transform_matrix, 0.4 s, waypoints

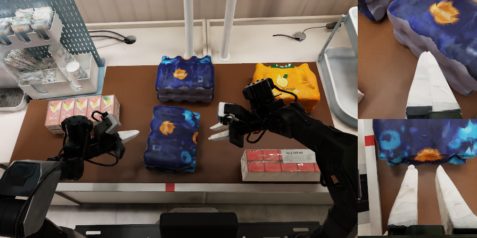R 310 -62 193, 11 74 -67, 99 -15 0, 19. L 332 181 167, 51 -72 -48, -82 -58 0, 0. Camera -23 3 908, 47 4 -88, -1 -100 -6
right matrix: 0.097 0.989 0.109 0.310 0.659 -0.146 0.738 -0.062 0.746 0.000 -0.666 0.193; gripper: 0.019
left matrix: 0.277 -0.816 0.507 0.332 -0.387 -0.577 -0.719 0.181 0.879 0.003 -0.476 0.167; gripper: 0.000

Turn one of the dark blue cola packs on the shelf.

right matrix: 0.098 0.989 0.107 0.316 0.665 -0.145 0.733 -0.053 0.741 0.000 -0.672 0.129; gripper: 0.000
left matrix: 0.273 -0.817 0.508 0.341 -0.388 -0.576 -0.719 0.175 0.880 0.000 -0.474 0.129
